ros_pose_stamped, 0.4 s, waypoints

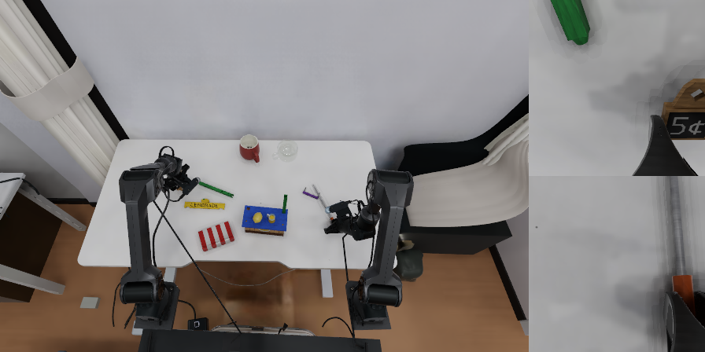R 310 -285 14, 47 19 -86, 38 -93 0, 11. L 469 364 35, 16 20 -97, -82 57 -2, 33. Camera -135 -16 1090, 52 1 -85, 1 -100 -1
right_pose: {position: {x: 0.3098, y: -0.2850, z: 0.0142}, orientation: {x: -0.947, y: -0.185, z: -0.258, w: 0.050}}
right_gripper: {position: 0.0114}
left_pose: {position: {x: 0.4694, y: 0.3642, z: 0.0355}, orientation: {x: -0.462, y: 0.878, z: 0.050, w: 0.116}}
left_gripper: {position: 0.0330}

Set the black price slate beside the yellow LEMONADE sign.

right_pose: {position: {x: 0.3099, y: -0.2851, z: 0.0144}, orientation: {x: -0.949, y: -0.182, z: -0.255, w: 0.048}}
right_gripper: {position: 0.0000}
left_pose: {position: {x: 0.4676, y: 0.3703, z: 0.0248}, orientation: {x: -0.443, y: 0.887, z: 0.056, w: 0.117}}
left_gripper: {position: 0.0000}
